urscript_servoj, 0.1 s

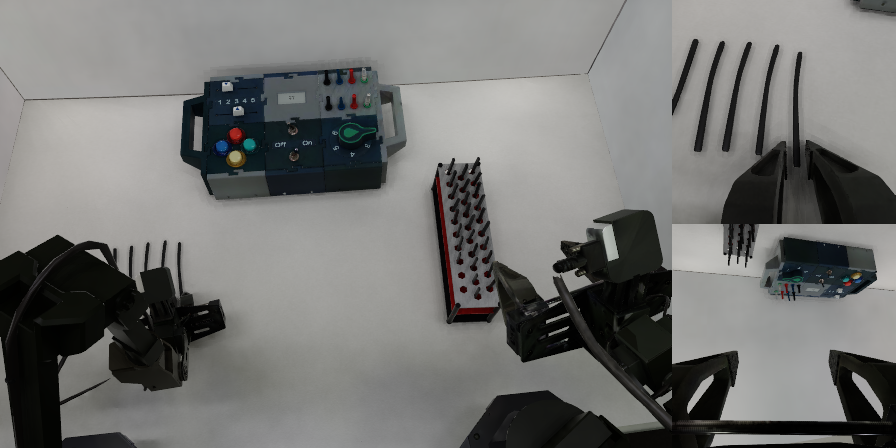R joints 31 -72 46 -17 63 20, 168 -247 385, 79 22 -57, -23 97 6, 71. L joints -35 32 64 -40 -52 -6, 298 209 15, 73 10 -67, 13 -99 0, 13. Camera -31 -39 931, 43 -2 -90, -9 -100 -2
servoj([0.5443, -1.2629, 0.8114, -0.2906, 1.1021, 0.3578]) # right
rq_move(0) # right
servoj([-0.6070, 0.5511, 1.1137, -0.7041, -0.9057, -0.1055]) # left
rq_move(208) # left

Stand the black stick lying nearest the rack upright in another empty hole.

servoj([-0.6146, 0.5690, 1.1084, -0.6968, -0.9177, -0.1146]) # left
rq_move(204) # left
